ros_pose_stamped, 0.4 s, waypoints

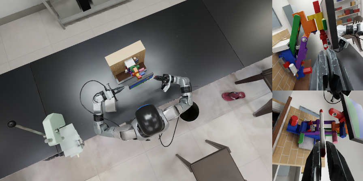R 257 -169 161, 42 88 23, -49 1 87, 8. L 262 56 244, 0 -99 10, -96 -3 -28, 0. Camera 17 69 1189, 20 -8 -98, -41 -91 -1
right_pose: {position: {x: 0.2573, y: -0.1685, z: 0.1613}, orientation: {x: -0.007, y: 0.622, z: 0.704, w: 0.343}}
right_gripper: {position: 0.0075}
left_pose: {position: {x: 0.2617, y: 0.0556, z: 0.2438}, orientation: {x: 0.402, y: -0.535, z: 0.595, w: 0.446}}
left_gripper: {position: 0.0000}

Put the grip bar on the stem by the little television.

right_pose: {position: {x: 0.2679, y: -0.1689, z: 0.2017}, orientation: {x: -0.113, y: 0.560, z: 0.713, w: 0.407}}
right_gripper: {position: 0.0000}
left_pose: {position: {x: 0.2616, y: 0.0556, z: 0.2437}, orientation: {x: 0.402, y: -0.535, z: 0.595, w: 0.446}}
